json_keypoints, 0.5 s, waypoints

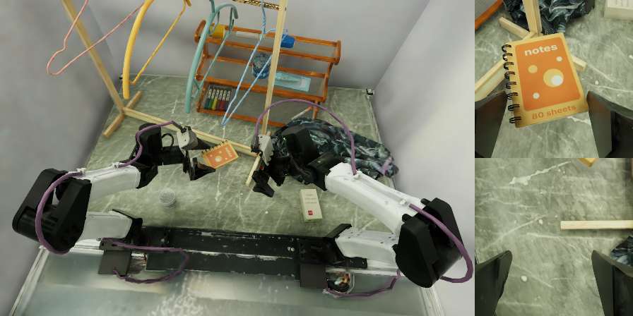R 198 -73 120, 21 73 -64, 95 -31 -4, 85. L 248 92 133, 31 -93 -19, -95 -31 -1, 85. Camera -181 -15 841, 52 2 -85, 6 -100 1
{"right": {"points": [172.8, -161.0, 197.5, 148.1, -56.7, 122.1, 248.2, -89.0, 118.2]}, "left": {"points": [210.5, 203.6, 155.9, 197.6, 75.4, 132.2, 297.8, 108.5, 133.2]}}

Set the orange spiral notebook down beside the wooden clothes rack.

{"right": {"points": [177.8, -152.0, 203.7, 144.8, -45.9, 133.8, 249.1, -67.1, 133.4]}, "left": {"points": [207.2, 197.6, 154.5, 162.0, 82.4, 125.7, 245.7, 80.2, 124.5]}}
